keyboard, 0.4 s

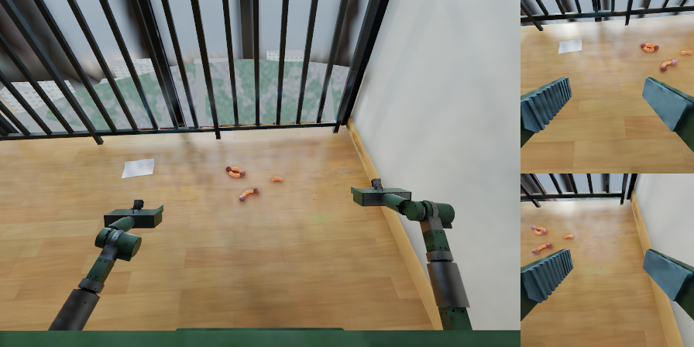R 391 747 532, -2 69 72, 100 0 3, 86. L -414 803 483, -3 69 72, 100 3 2, 86. Base. Camera 1121, 0 77 63, 100 0 0

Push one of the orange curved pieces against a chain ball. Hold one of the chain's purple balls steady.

B 17 9 -0.6
